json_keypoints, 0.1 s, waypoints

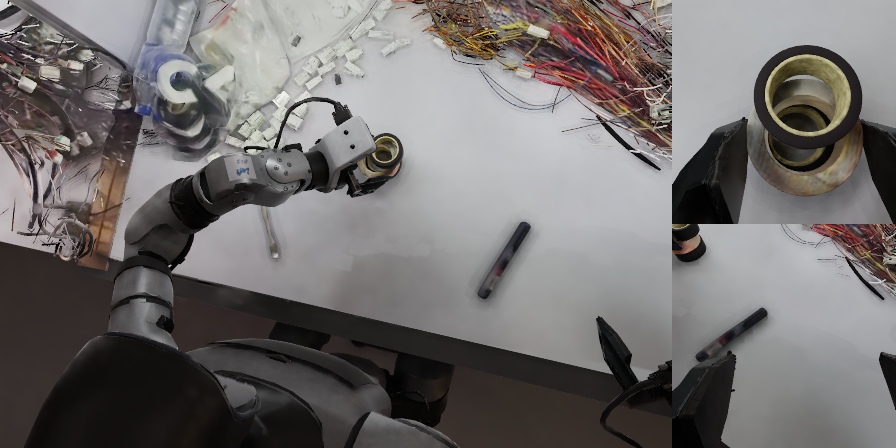R 164 -342 148, 69 43 -58, 48 -87 -8, 80. L 309 -11 41, 39 -56 -73, -82 -58 1, 61. Camera 173 -157 708, 5 27 -96, 19 -95 -26
{"right": {"points": [80.7, -394.1, 217.7, 139.5, -298.3, 152.3, 187.6, -385.4, 144.4]}, "left": {"points": [262.0, 55.6, 129.3, 275.7, -34.7, 41.6, 341.7, 12.1, 41.0]}}

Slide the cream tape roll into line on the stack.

{"left": {"points": [262.8, 55.5, 131.3, 281.9, -31.8, 44.1, 338.1, 8.1, 43.7]}}
